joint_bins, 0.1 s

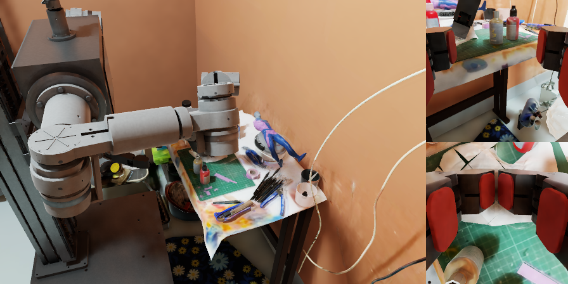R joints -7 100 153 62 -84 40 1, 407 93 26, 14 39 -91, 94 -34 0, 8. L joints 98 59 28 -82 107 94 -122, 185 111 61, 85 -52 -9, -53 -85 -4, 106. Camera 139 -895 884, 22 75 -62, 96 -27 0

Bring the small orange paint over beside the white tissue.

130 128 123 124 142 125 113 21 128 128 128 128 128 128 128 255
